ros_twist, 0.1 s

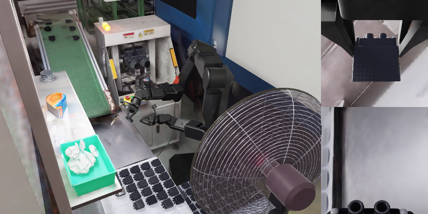R 508 39 117, 45 72 -54, 15 -65 -75, 47. L 418 45 95, 99 9 12, 15 -65 -74, 74. Camera 468 1565 1235, -9 -82 -56, -99 11 0

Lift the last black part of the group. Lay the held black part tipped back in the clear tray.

right_twist: {linear: {x: -0.005, y: 0.000, z: -0.001}, angular: {x: 0.00, y: 0.00, z: 0.00}}
right_gripper: {position: 0.037}
left_twist: {linear: {x: 0.000, y: 0.000, z: 0.000}, angular: {x: 0.00, y: 0.00, z: 0.00}}
left_gripper: {position: 0.075}
